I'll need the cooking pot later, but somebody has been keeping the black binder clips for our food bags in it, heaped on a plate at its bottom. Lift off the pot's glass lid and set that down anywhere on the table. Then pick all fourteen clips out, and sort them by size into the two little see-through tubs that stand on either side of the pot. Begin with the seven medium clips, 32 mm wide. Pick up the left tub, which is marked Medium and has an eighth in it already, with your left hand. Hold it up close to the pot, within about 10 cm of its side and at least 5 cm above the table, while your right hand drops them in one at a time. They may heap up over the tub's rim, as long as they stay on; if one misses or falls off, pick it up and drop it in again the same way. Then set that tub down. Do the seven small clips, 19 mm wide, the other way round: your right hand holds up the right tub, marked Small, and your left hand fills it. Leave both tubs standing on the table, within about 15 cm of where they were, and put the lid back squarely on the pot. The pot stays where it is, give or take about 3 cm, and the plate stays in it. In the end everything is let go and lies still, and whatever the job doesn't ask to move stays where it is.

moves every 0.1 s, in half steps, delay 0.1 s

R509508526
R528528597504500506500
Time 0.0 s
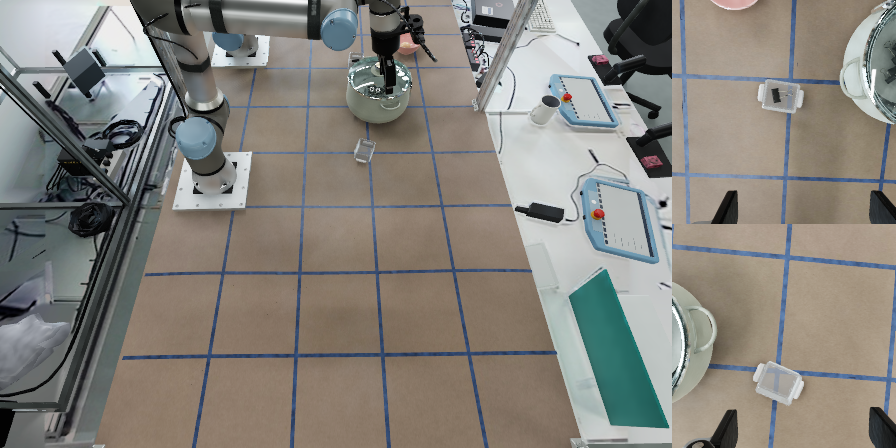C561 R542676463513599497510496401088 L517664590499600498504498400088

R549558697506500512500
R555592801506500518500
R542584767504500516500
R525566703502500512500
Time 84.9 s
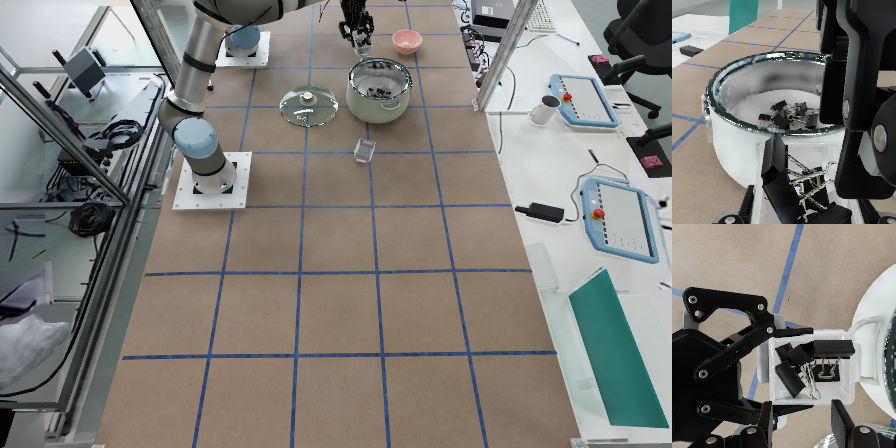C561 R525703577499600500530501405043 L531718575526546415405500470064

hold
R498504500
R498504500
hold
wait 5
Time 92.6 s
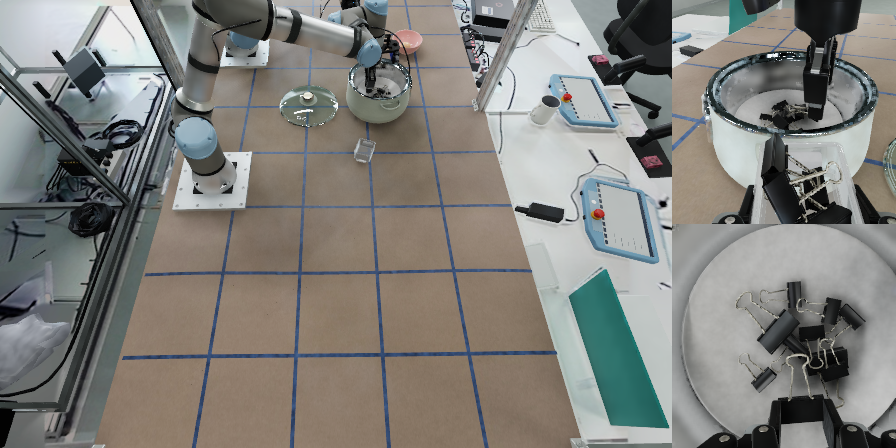C561 R536731530499600500504500400032 L531718575526546415405500470064

R525382545502546500490
R527382551502554500490
R529382555502556500490
R529386557500558500490
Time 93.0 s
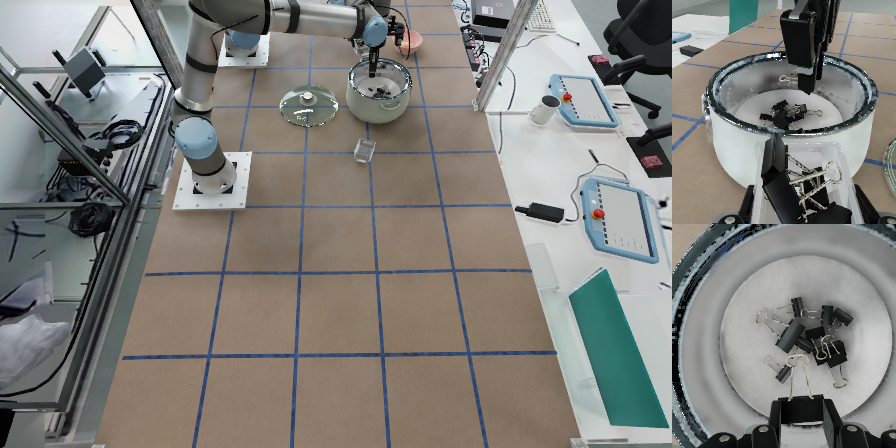C561 R539717535500600500487500401032 L531718575526546415405500470064

R523414543500544500490
R515442530500530500490
R508468516500518500490
R504484508500508500490
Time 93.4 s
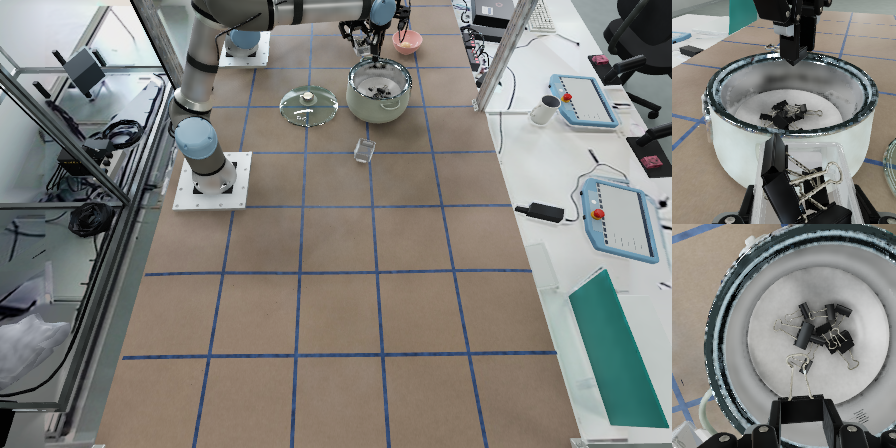C561 R542706540499600500468500405032 L531718575526546415405500470064

R502492504
R502496502
hold
hold
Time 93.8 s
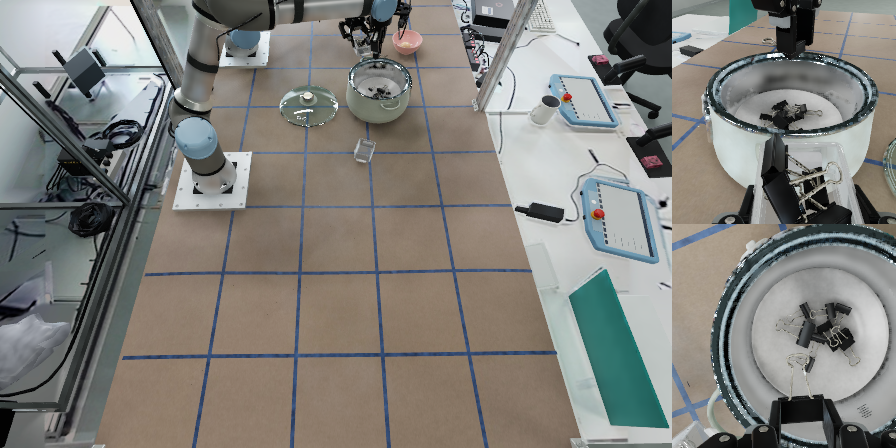C561 R542704541499600500466500406032 L531718575526546415405500470064

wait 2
R498502504500502500490
R496502516500508500490
R493504534500518500490
R487504554500530500490
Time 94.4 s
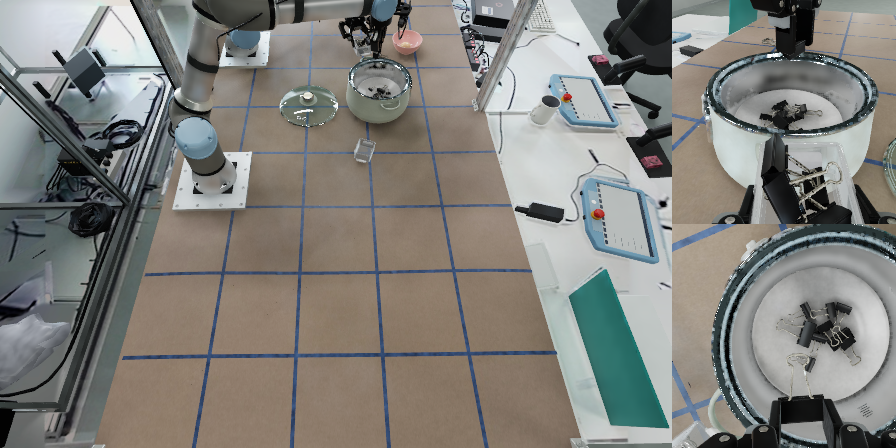C561 R542704542499600500465500407032 L531718575526546415405500470064

R480504574500540500490
R474506595500550500490
R467506609500558500490
R461508619500564500490
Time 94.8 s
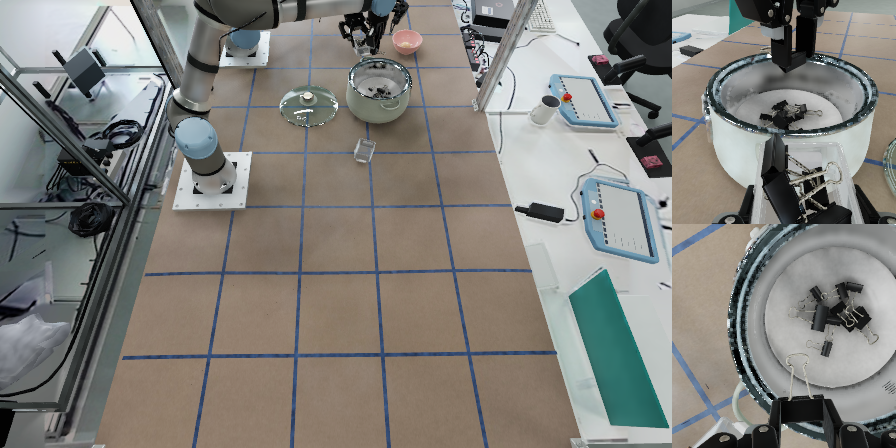C561 R540705550500600500451500413032 L531718575526546415405500470064

R455508625500566500490
R451510627500568500490
R449510623500566500490
R449510615500562500490
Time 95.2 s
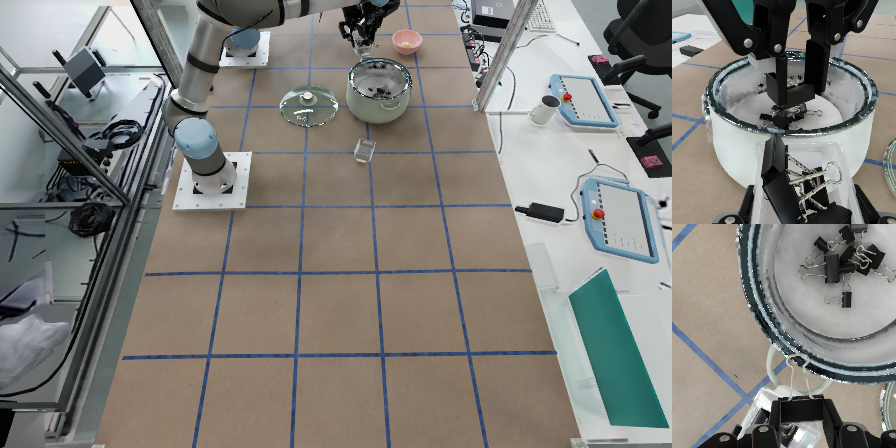C561 R535706564500600500429500429032 L531718575526546415405500470064

R452510601500554500490
R458508583500544500490
R469506563500534500490
R479504540500522500490
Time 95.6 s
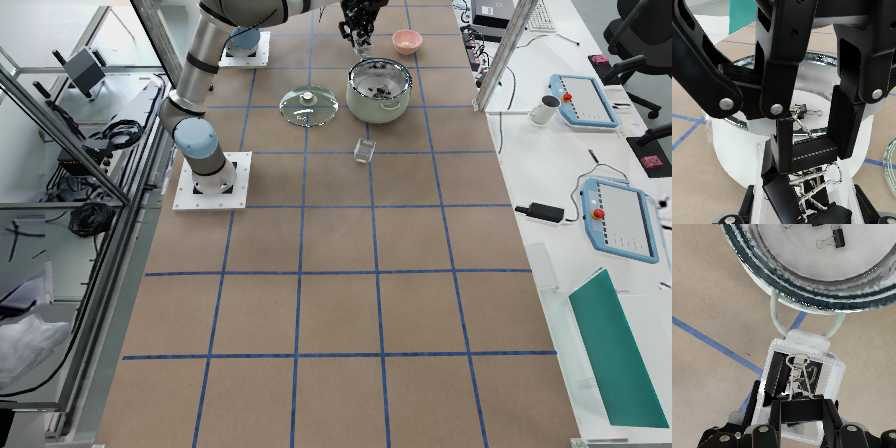C561 R529707577500600500415500447032 L531718575526546415405500470064

R489502524500512500490
R494502512500506500490
R496500506
hold
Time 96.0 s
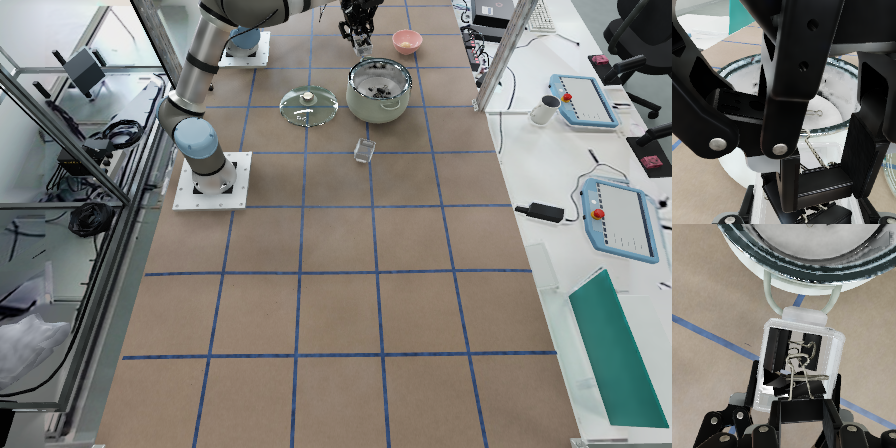C561 R528707581500600500412500453032 L531718575526546415405500470064

hold
hold
R500500500500500500514
R500498498500500500514
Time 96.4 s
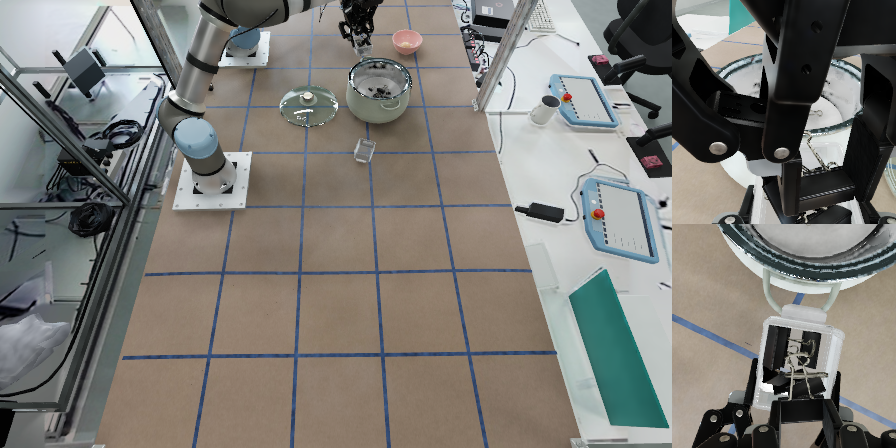C561 R527707581500600500411500454032 L531718575526546415405500470064

R500498498500500500514
R500496498500500500514
R500490498500500500513
R500484500
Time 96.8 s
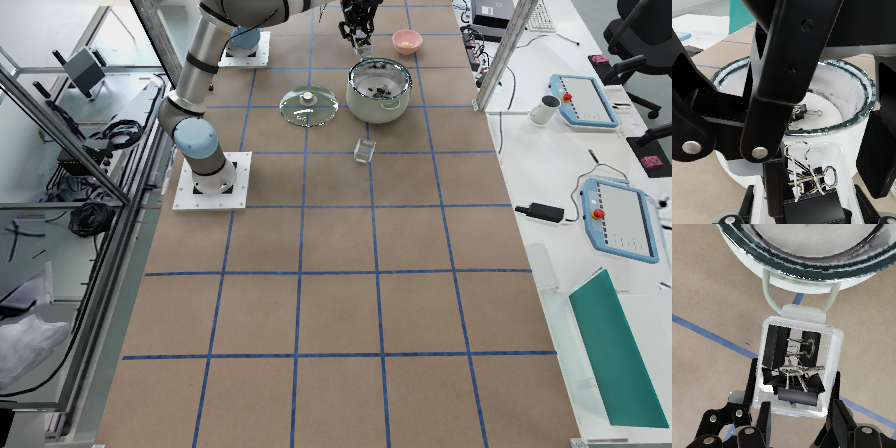C561 R527707581500600500411500454046 L531718575526546415405500470064

R502484500
R502486500
R502490500
R502494500
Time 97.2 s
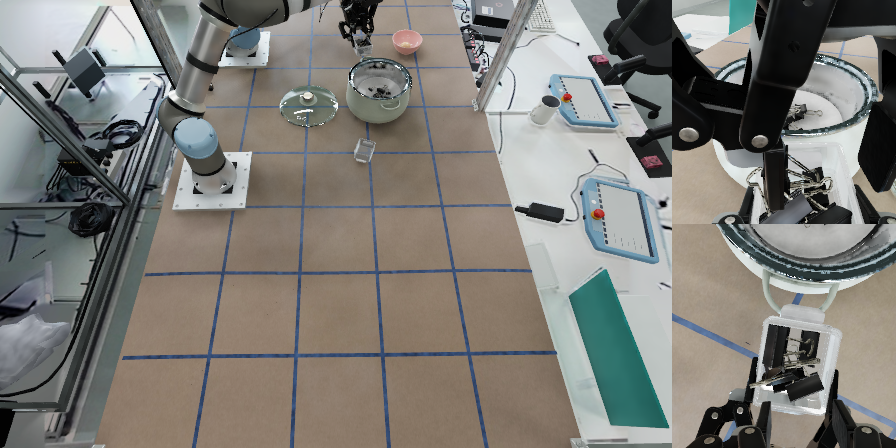C561 R527706581499600500411500454045 L531718575526546415405500470064

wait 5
R517502476500510498500
R556510417498534498500
R598522340498566496500
R629532269496592494500
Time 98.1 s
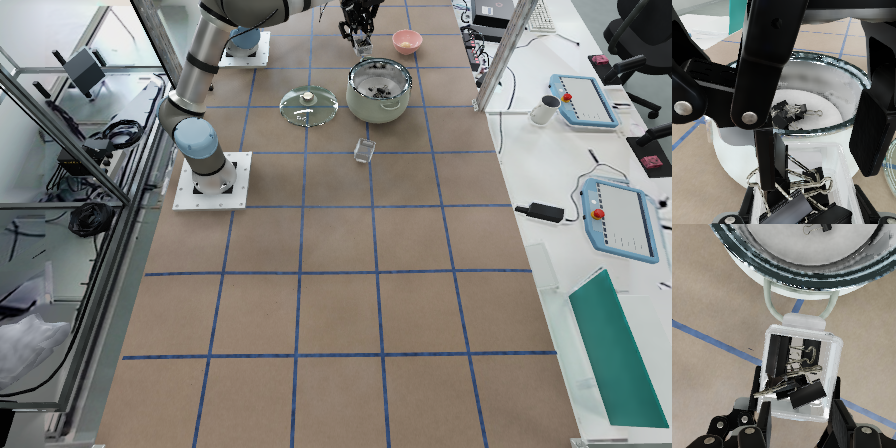C561 R530706578500600500409500458045 L531718575526546415405500470064

R609528299498580494500
R601528288498584494500
R576524322498568494500
R551518371498550496500
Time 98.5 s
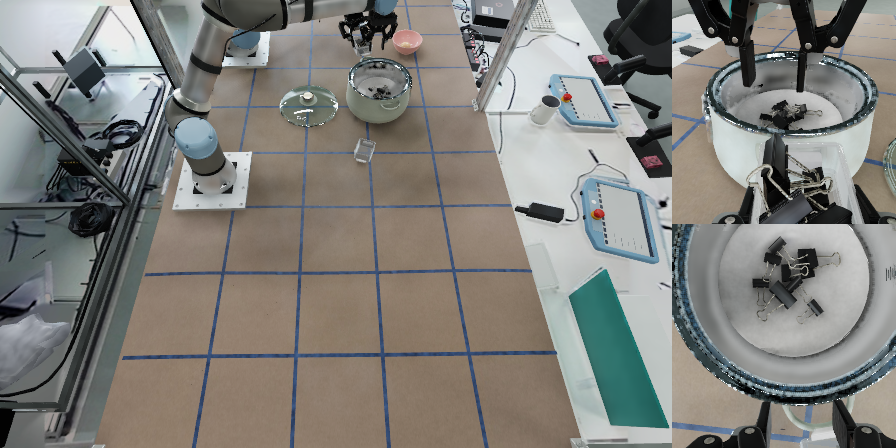C561 R544709553502600498400502491045 L531718575526546415405500470064

R532512415498532498500
R515508454500518500500
R507504478500510500500
R502502490
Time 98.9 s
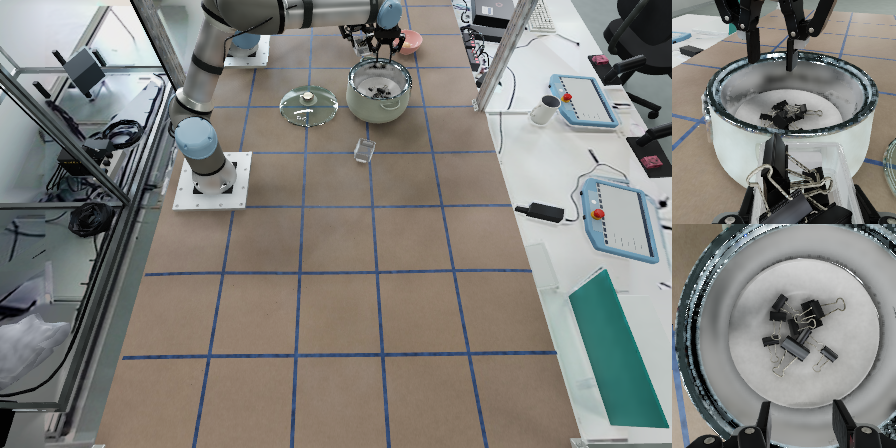C561 R549711540503600497400503508045 L531718575526546415405500470064

R500502496
hold
hold
hold
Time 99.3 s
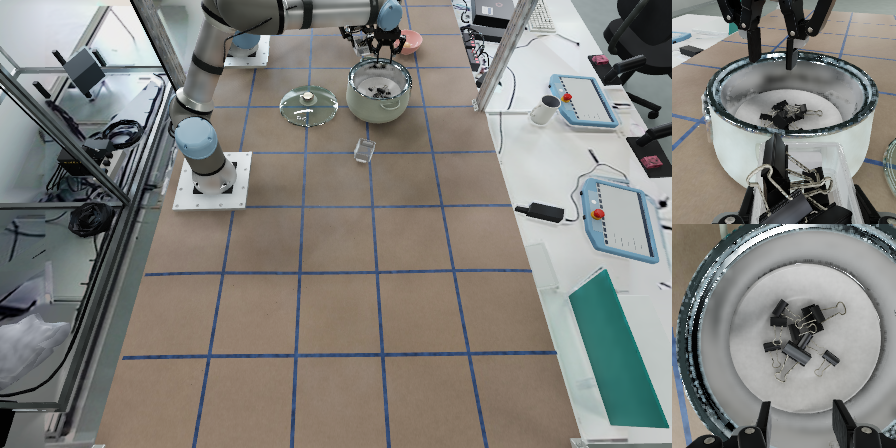C561 R549711539503600497401503510045 L531718575526546415405500470064

hold
R500510498500508498500
R500520496500520498500
R500528494498530496500
R500536490498536496500
R500538490498540494500
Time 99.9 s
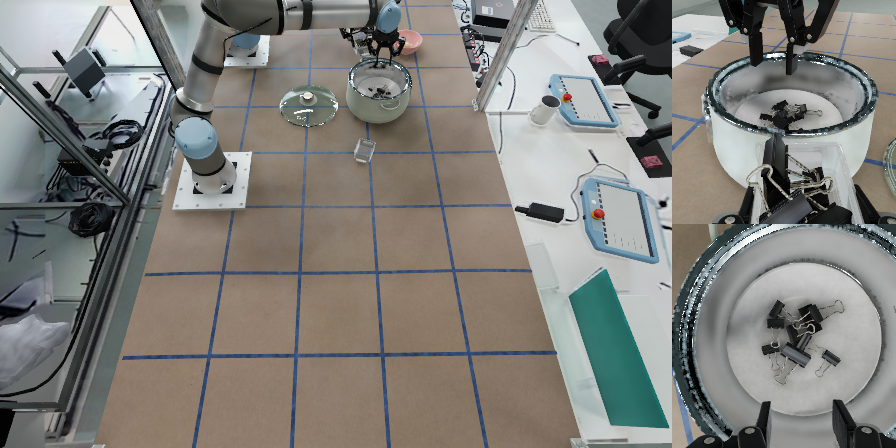C561 R549713539504600497401504516045 L531718575526546415405500470064

R498542490498542494500
R498544490500544494500
R498544488500544494500
R498544488500544494500
